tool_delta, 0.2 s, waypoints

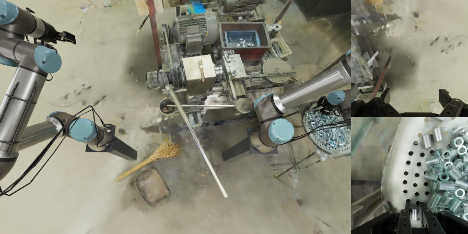R 970 1140 471, -8 99 9, 15 10 -98, 20. L -532 642 619, 0 89 46, -100 -1 3, 88. Camera 1846, -2 94 34, 100 2 0

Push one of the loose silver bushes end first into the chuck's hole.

R502500503500500500499
